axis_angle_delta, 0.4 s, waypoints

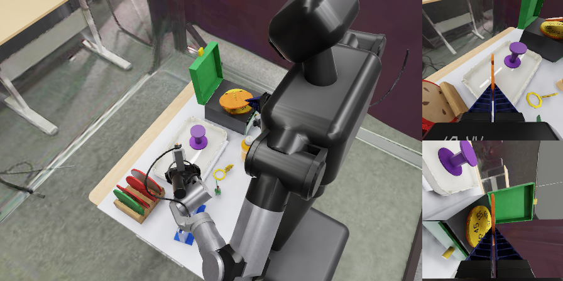R 273 -222 166, 95 0 -32, 31 -19 93, 6. L 354 140 110, 58 -59 -57, -71 -70 0, 6. Camera -57 585 1182, 29 -47 -84, -85 -53 0

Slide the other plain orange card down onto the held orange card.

right position: 6.9 9.0 4.4; rotation: 0.85 0.51 0.11 25.9; gripper: 0.0
left position: 0.0 0.0 0.0; rotation: 0.22 -0.85 -0.47 0.1; gripper: 0.0
